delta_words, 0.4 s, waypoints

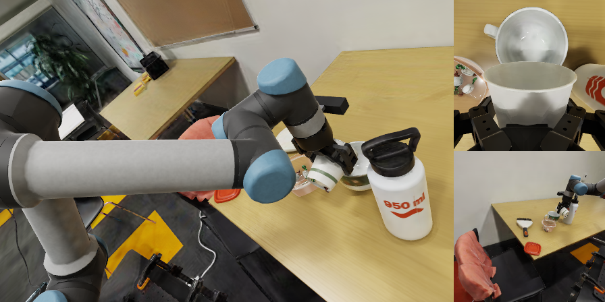R -12 509 457, 5 100 7, 69 1 -73, 76. Camera 655, -34 56 76, 86 51 0

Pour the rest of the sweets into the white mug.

R right 10 down 14 away 6 tipnear 7 cw 1 tipleft 8 close 1
